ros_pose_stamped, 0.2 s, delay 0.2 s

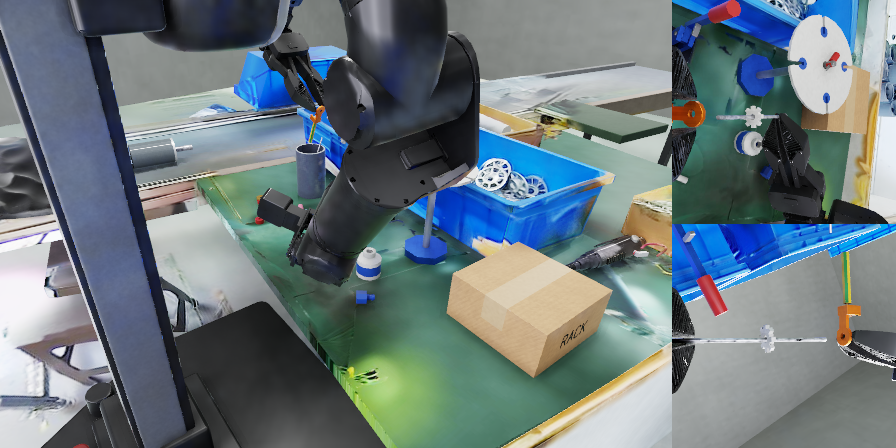R 266 -16 192, 78 57 25, 2 -42 91, 3. L 265 142 264, 5 -75 -66, -100 -7 0, 19. Camera -246 -626 523, 51 70 -50, 81 -59 0
right_pose: {position: {x: 0.2660, y: -0.0160, z: 0.1920}, orientation: {x: 0.372, y: 0.489, z: 0.756, w: 0.226}}
right_gripper: {position: 0.0027}
left_pose: {position: {x: 0.2646, y: 0.1418, z: 0.2645}, orientation: {x: 0.665, y: -0.620, z: 0.303, w: 0.283}}
left_gripper: {position: 0.0193}

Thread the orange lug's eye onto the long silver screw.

right_pose: {position: {x: 0.2660, y: -0.0161, z: 0.1919}, orientation: {x: 0.372, y: 0.489, z: 0.756, w: 0.226}}
right_gripper: {position: 0.0000}
left_pose: {position: {x: 0.2633, y: 0.1321, z: 0.2630}, orientation: {x: 0.664, y: -0.619, z: 0.306, w: 0.288}}
left_gripper: {position: 0.0000}
